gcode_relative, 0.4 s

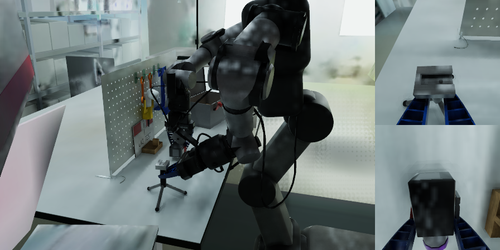R 335 13 39, 0 1 -100, 100 -1 0, 50. L 280 344 86, 86 6 -50, 7 -100 1, 18. Camera -49 1175 575, 27 -90 -34, -96 -29 0

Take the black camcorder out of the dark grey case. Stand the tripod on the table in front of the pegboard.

T1 G91 G1 X-0.1 Y-0.1 Z-8.8 A-0.2 B-0.1 C-0.1 S12.0
T2 G91 G1 X0.0 Y0.0 Z0.0 A0.0 B0.0 C0.0 S0.0
